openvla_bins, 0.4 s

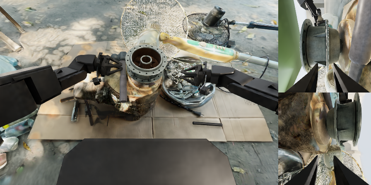R 206 -84 577, -91 -12 39, -21 -69 -70, 29. L -90 -121 575, 100 7 1, -4 49 87, 28. Base. Camera 760, 0 -50 -87

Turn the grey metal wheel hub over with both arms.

109 111 130 152 94 117 77 128 128 128 128 128 128 72 128 128 128
